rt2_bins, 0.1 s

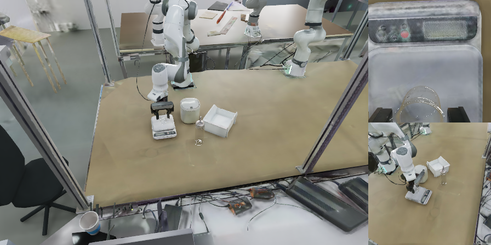R 490 -213 84, 0 0 -100, -1 -100 0, 52. Camera 1590 -277 1051, -72 13 -68, 18 98 0

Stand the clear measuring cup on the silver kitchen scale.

0 128 128 128 128 128 128 0
